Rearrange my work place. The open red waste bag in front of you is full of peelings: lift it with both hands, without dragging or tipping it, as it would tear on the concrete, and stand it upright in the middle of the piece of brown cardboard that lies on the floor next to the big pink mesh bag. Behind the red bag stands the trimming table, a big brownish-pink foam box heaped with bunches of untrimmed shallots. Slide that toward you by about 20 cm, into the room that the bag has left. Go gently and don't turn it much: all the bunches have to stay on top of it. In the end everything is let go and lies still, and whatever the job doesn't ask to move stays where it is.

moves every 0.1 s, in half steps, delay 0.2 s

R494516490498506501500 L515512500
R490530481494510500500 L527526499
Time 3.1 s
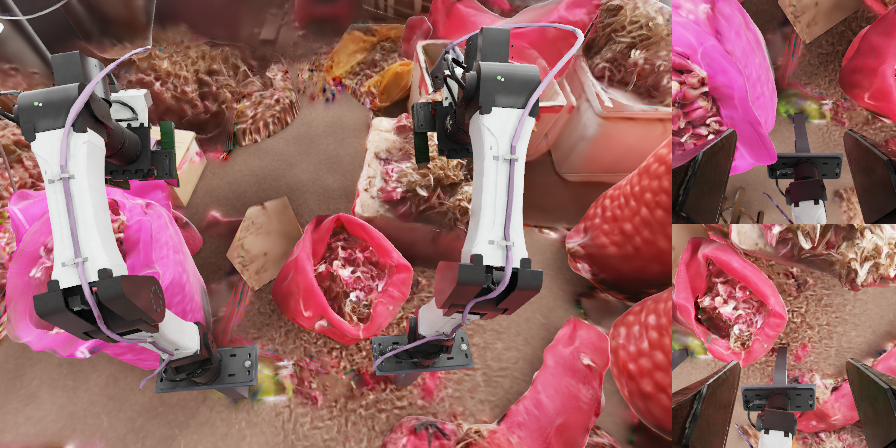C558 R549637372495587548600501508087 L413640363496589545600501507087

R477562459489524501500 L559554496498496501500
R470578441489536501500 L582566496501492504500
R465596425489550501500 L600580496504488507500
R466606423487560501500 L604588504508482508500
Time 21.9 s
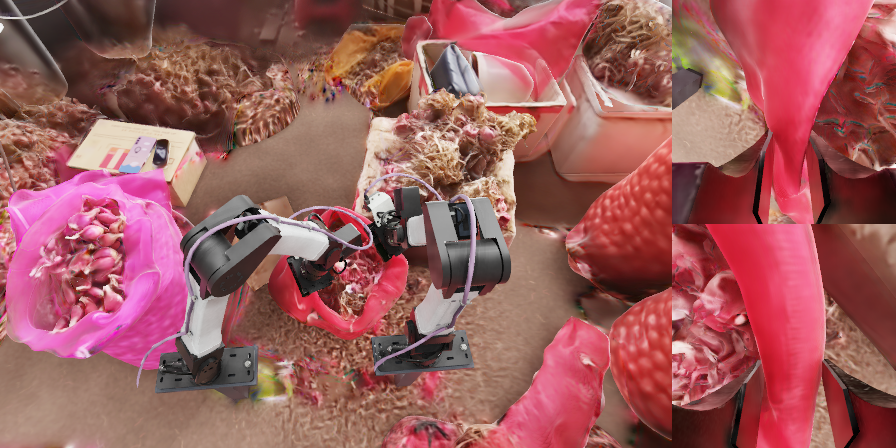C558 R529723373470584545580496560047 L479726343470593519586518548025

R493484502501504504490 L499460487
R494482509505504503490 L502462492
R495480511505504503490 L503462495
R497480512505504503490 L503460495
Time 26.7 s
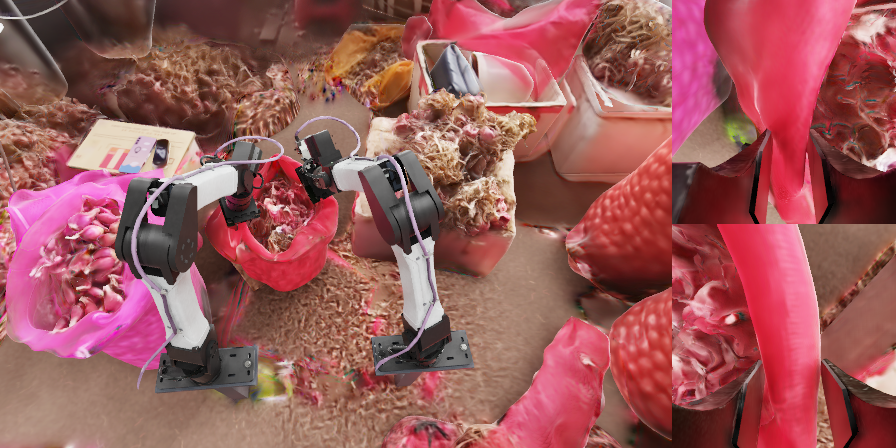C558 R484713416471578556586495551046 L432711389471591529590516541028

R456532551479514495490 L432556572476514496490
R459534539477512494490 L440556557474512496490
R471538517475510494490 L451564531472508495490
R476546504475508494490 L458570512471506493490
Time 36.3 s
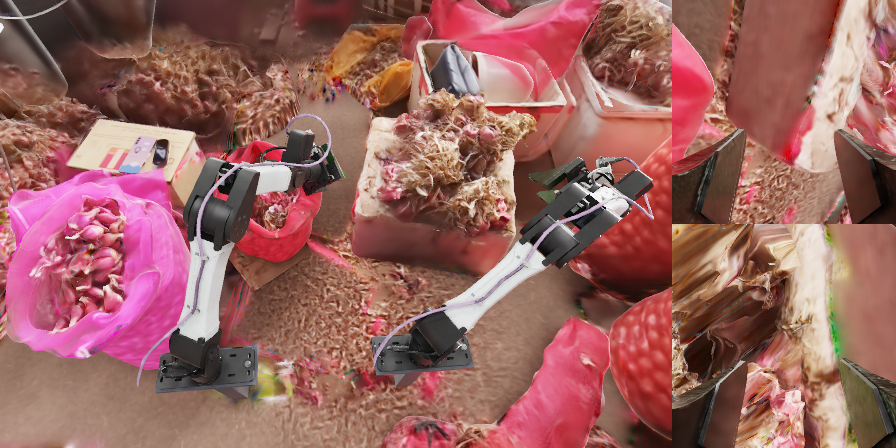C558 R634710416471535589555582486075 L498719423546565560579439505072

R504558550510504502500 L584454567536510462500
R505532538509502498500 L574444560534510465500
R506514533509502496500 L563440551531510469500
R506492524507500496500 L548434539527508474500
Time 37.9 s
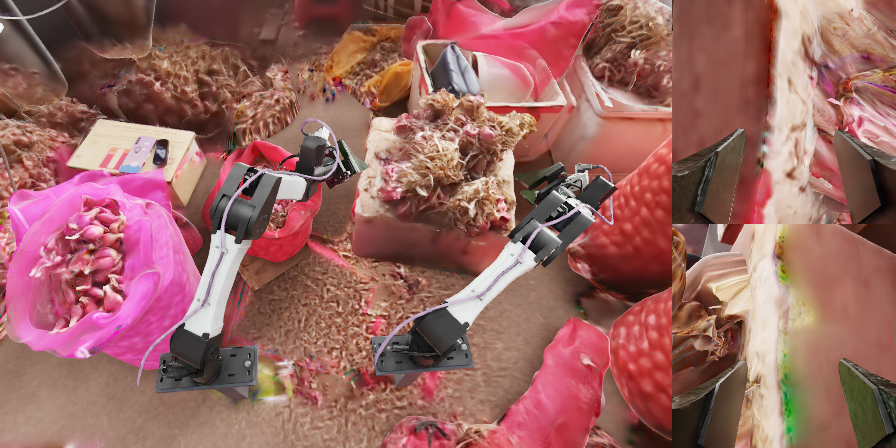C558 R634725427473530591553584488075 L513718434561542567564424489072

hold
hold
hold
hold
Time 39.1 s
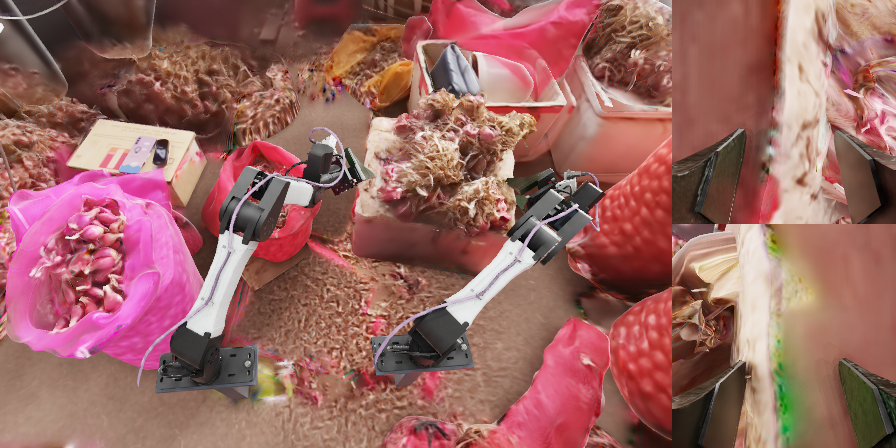C558 R628729426471530591548587487075 L518726431562544565565424489072

R460478521500494498500 L530492495503504495500
R451478521500490500500 L536492488501508494500
R426480523500484508500 L558484475502514490500
R403482523498476516500 L578478460501522486500
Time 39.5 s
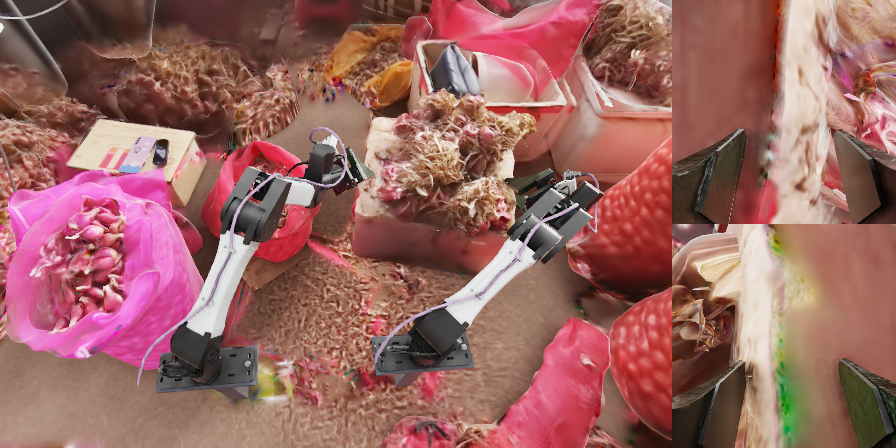C558 R628729426472530591549586487075 L518725432561543566565424489072

R379482521498470524500 L597470444501530482500
R356482522496462532500 L615462430502536478500
R335482510493456544500 L634462402496548474500
R310482500490450557500 L654458374491558471500
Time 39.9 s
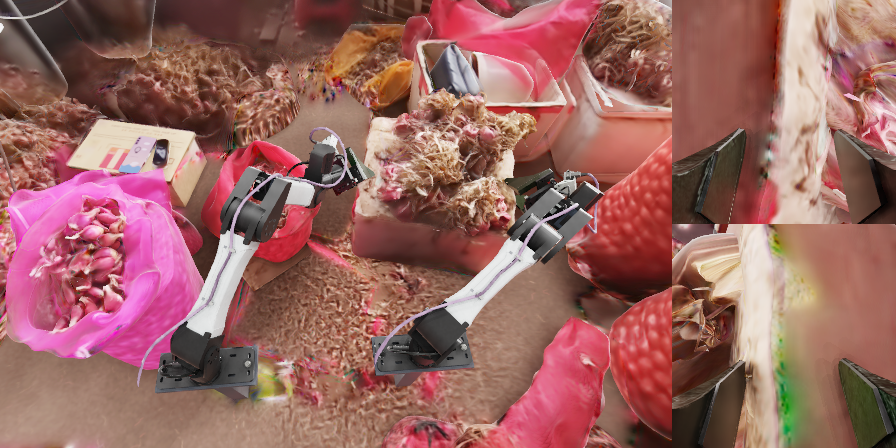C558 R628729426473529592549586487075 L518725432561543566565424489072

R286482483486444571500 L668456340486568467500
R263480467482438586500 L680454308480578464500
R259476449481438592500 L672460292476580463500
R255476432479438600500 L664466275472582464500
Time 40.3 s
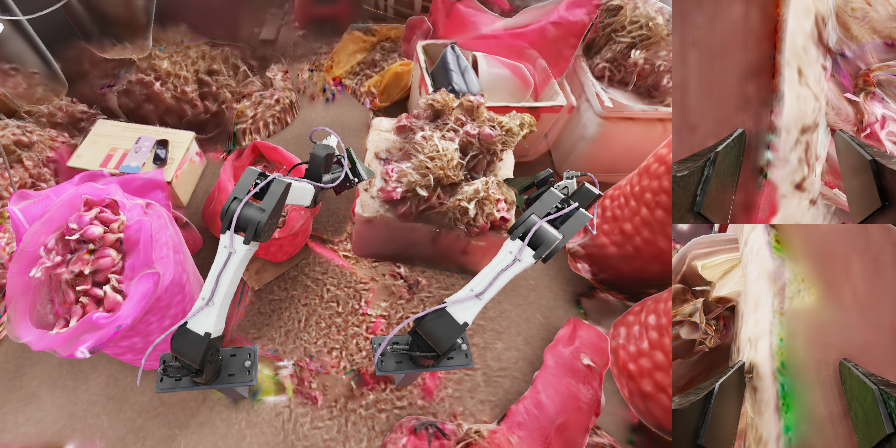C558 R627729426474529592550585487076 L518725432562543566564424489072

R249476422478438604500 L655468269469582467500
R248476418480438604500 L649468268467580469500
R246474417482438605500 L645470270469580469500
R246474417484438605500 L640470273469580469500
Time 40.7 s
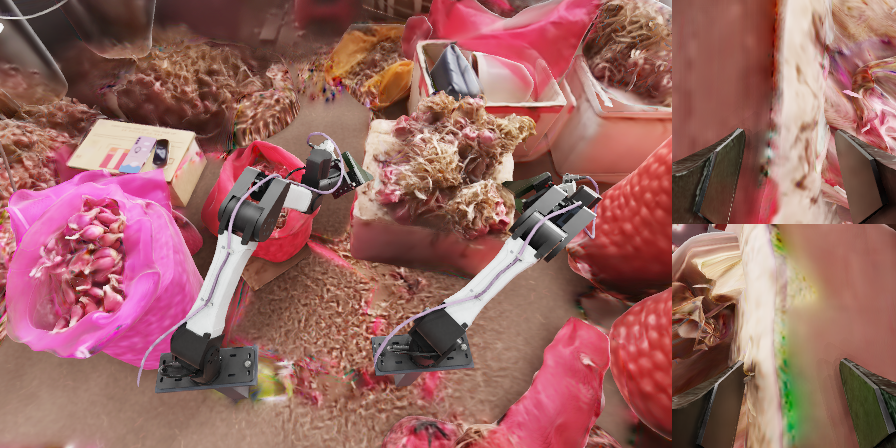C558 R625728420476531592551584485077 L516725427563541567563423488073

R245474417483438607500 L637470277469578469500
R245474417483438607500 L632470280469578469500
R243472415483440609500 L629470283469578469500
R242472412485440610500 L624470286470576470500
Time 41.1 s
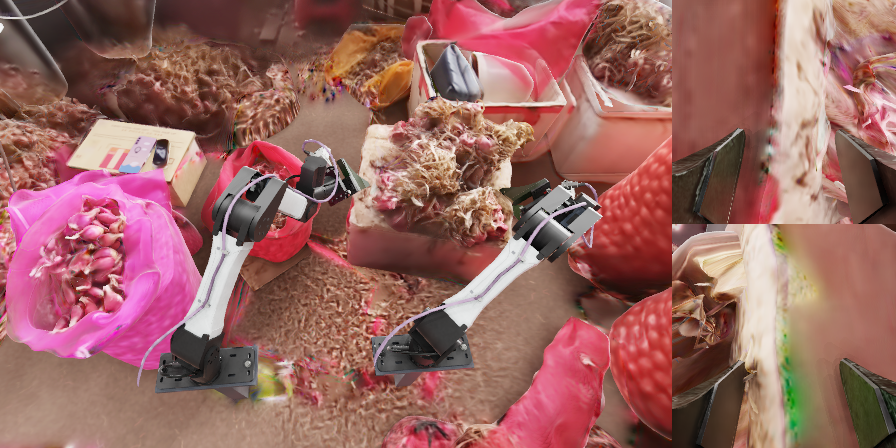C558 R622728414477531592552584485077 L513725420563541566563423488073

R240470410484440612500 L621470289470576470500
R243470408484440613500 L618470293470576470500
R241468408484440613500 L615468296470574470500
R239468405485442616500 L611468297470574470500
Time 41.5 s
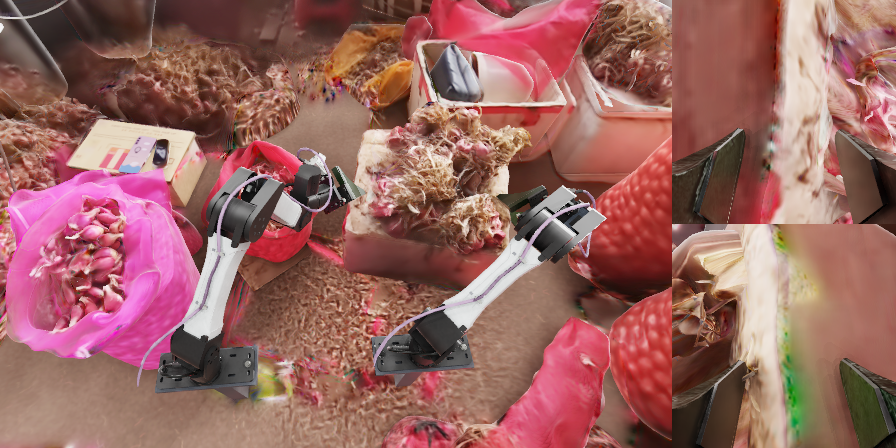C558 R619728409478532592553583484077 L510725415563541565562423488073

R238466403485444618500 L609468298470574470500
R240466403485444618500 L605468304470572470500
R242464404486444620500 L605468306472572470500
R240464401486444620500 L602468307472572470500
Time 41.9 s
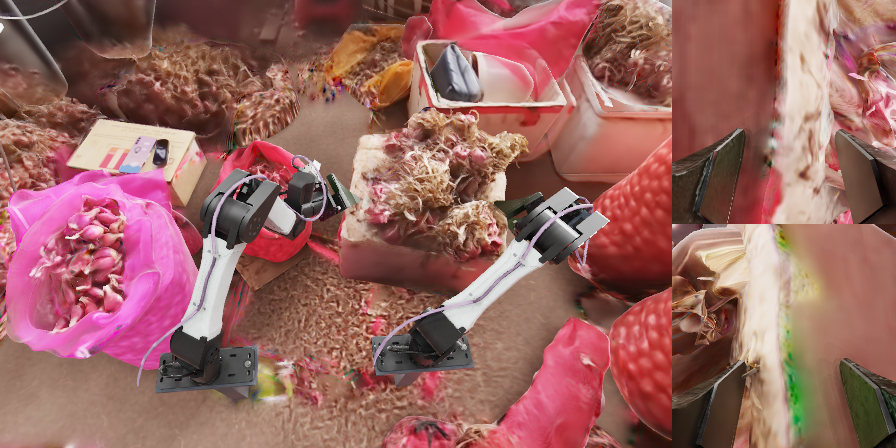C558 R615727403478532592554583484077 L506726408564542565562423488073

R241462399486446620500 L597468310472572470500
R241460398486446622500 L597468312472570470500
R241460398487448625500 L593468313470570470500
R241458398487448625500 L592468315470570470500
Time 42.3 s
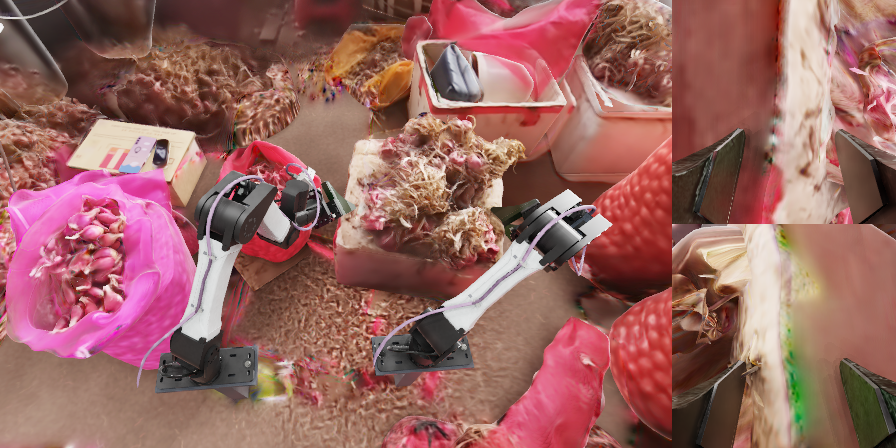C558 R612727397479532592555582484077 L502726401564542564562423488073

R242456396487450627500 L589468318470570470500
R240456395487452627500 L587468320472568470500
R240454393488454629500 L582468323472568470500
R240452393488456631500 L579468324472568470500
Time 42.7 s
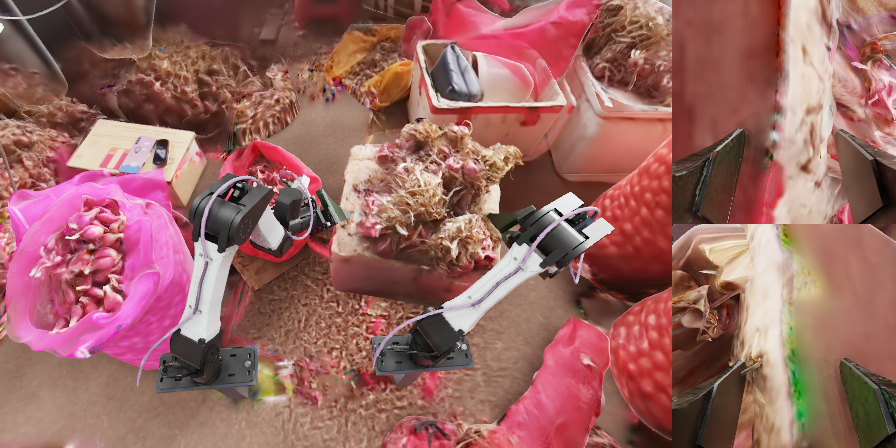C558 R609727393479532592556581485077 L499726396564542564562423489073

R242452396488456631500 L578468328472566470500
R244450396489458633500 L576468329473566468500
R500500500500500500500 L500500500500500500500
R500500500500500500500 L500500500500500500500
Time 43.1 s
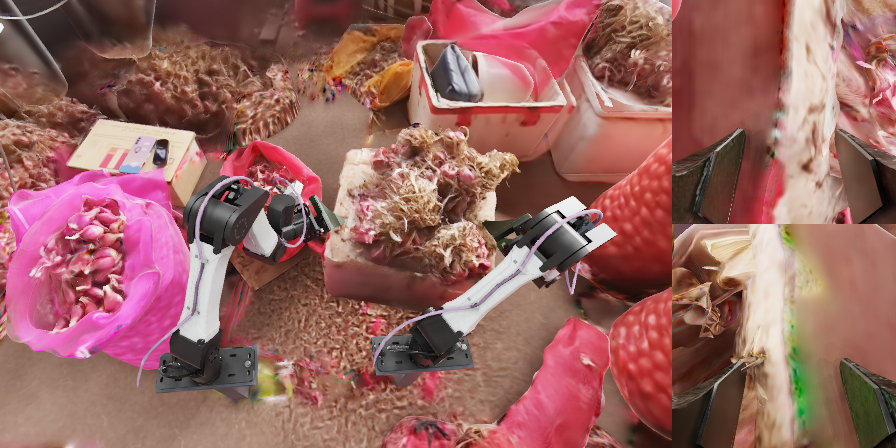C558 R602727386477531592554583485077 L493727393561543566564424491073

R491500502 L517498513
R486500499 L519498507
R486500499 L517500504
R486500499 L516500500
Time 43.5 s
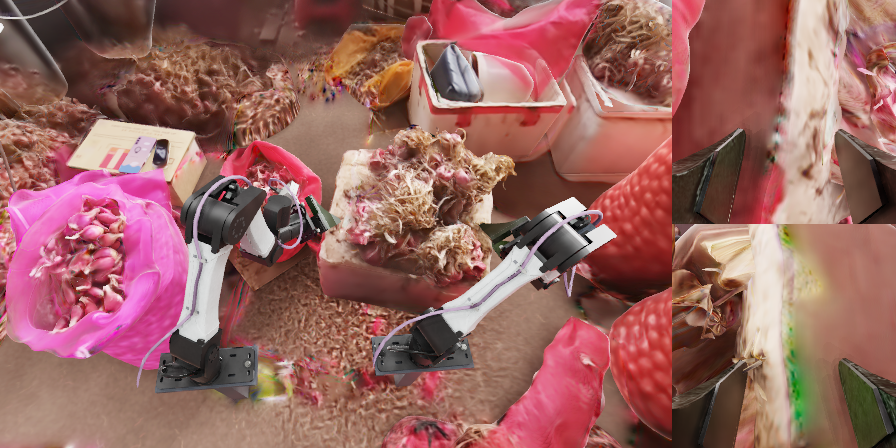C558 R602727386476531592553584485075 L493726394561543567564424491072

R486500499 L515502498
R486500499 L515502498
R488498507 L516498504
R490494514501496504500 L516494508500506498500
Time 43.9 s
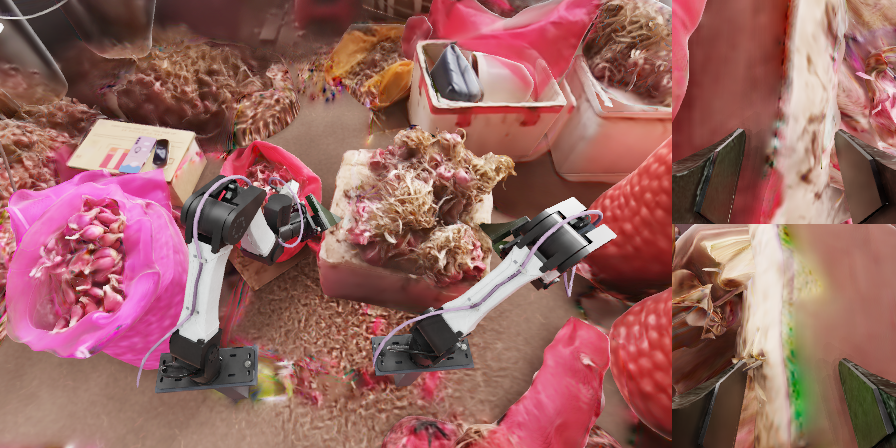C558 R602727386476531592553584485075 L493726394560543567564424491072

R494490525501494504500 L515488514502508499500
R496488534503492505500 L515484516503508497500
R486488530503494505500 L522484512503508497500
R477494517502496507500 L528486505503508495500
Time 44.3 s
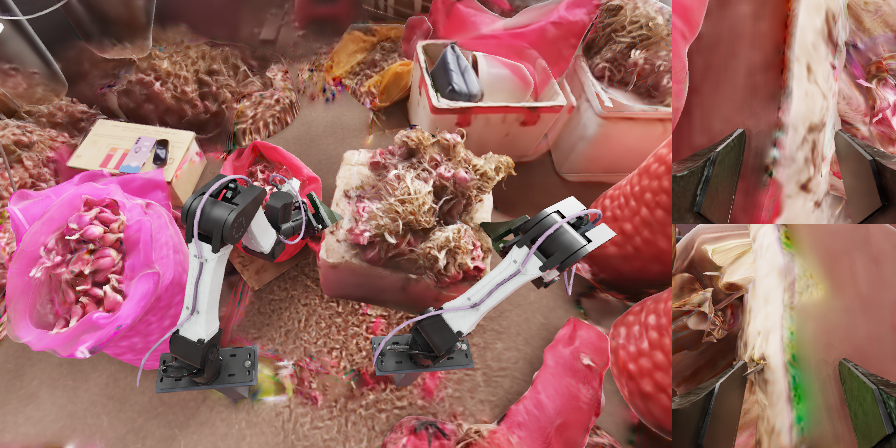C558 R603726389475531592553584486075 L494726396560544567565425491072

R469496509502494509500 L532484498504508493500
R461496507502492509500 L535484490504510493500
R455496507501490513500 L541482486502514490500
R447496505500488515500 L546478483502516490500
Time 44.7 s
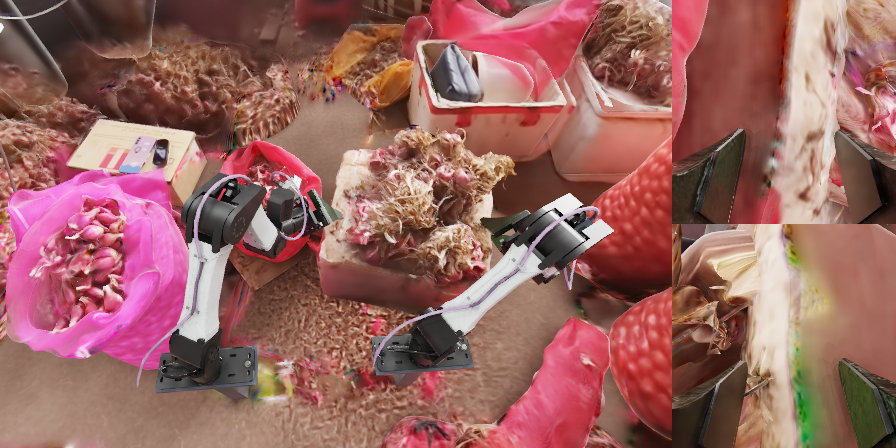C558 R603726390476531592552584485075 L494726398560544567566425491072

R427496502500482525500 L559474472501522486500
R407494499500476533500 L574468461501530482500
R388492494499472543500 L587462450500536477500
R372488492499466551500 L598456438499542473500
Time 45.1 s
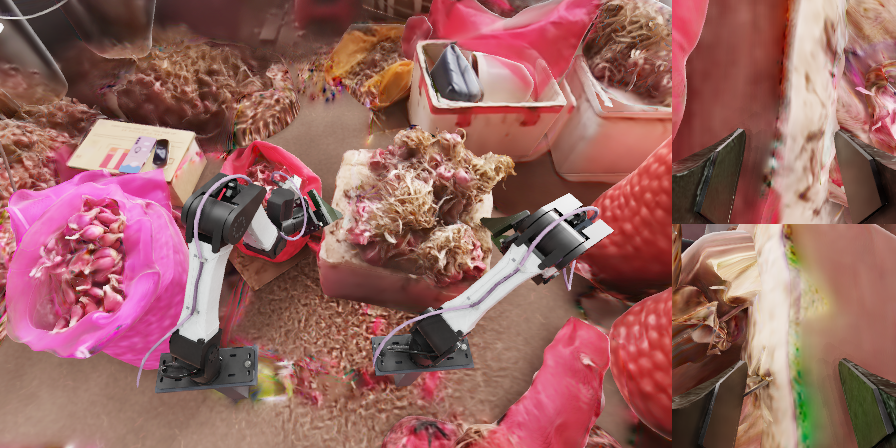C558 R603726390476531592553584486075 L494726398560544567566425491072

R349486478495462567500 L610456414493552469500
R327480467494458581500 L622456391488560466500
R306474451492456597500 L629456364483570463500
R283468435488452613500 L634456336477578459500
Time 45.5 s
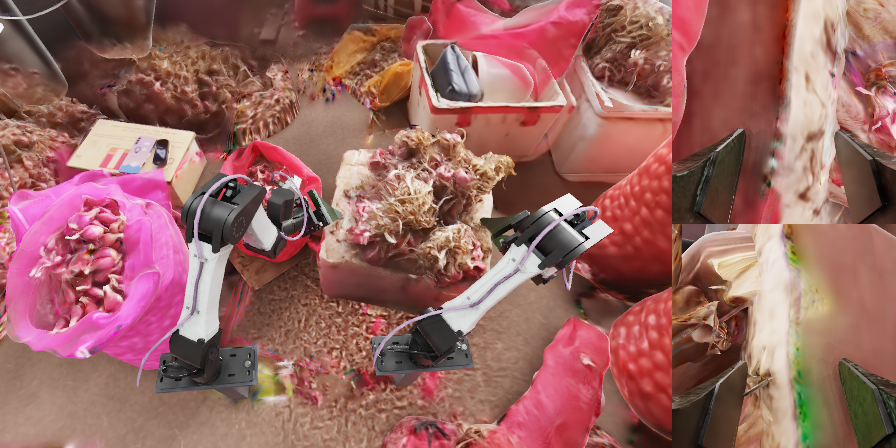C558 R603726390476531592553584486075 L494726398560544567566425491072

R277464421487456618500 L627460317471580460500
R268462404485458626500 L621466299467582461500
R264460395485460626500 L612468293467582461500
R264458391484462630500 L607468290464580462500
